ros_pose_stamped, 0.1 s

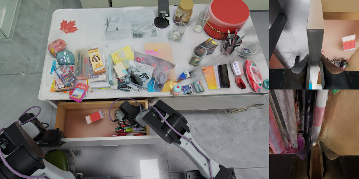R 384 -3 287, 52 1 -85, 85 12 52, 13. L 212 395 395, 0 -1 -100, 100 -3 0, 17. Camera 56 51 1362, 39 -2 -92, -6 -100 0
right_pose: {position: {x: 0.3845, y: -0.0031, z: 0.2870}, orientation: {x: 0.636, y: 0.723, z: 0.185, w: 0.198}}
right_gripper: {position: 0.0128}
left_pose: {position: {x: 0.2121, y: 0.3948, z: 0.3947}, orientation: {x: 0.717, y: 0.697, z: -0.002, w: 0.004}}
left_gripper: {position: 0.0170}

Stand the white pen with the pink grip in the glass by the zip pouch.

right_pose: {position: {x: 0.3768, y: -0.0042, z: 0.2970}, orientation: {x: 0.636, y: 0.726, z: 0.189, w: 0.183}}
right_gripper: {position: 0.0160}
left_pose: {position: {x: 0.2098, y: 0.3949, z: 0.3956}, orientation: {x: 0.717, y: 0.697, z: -0.005, w: 0.003}}
left_gripper: {position: 0.0000}
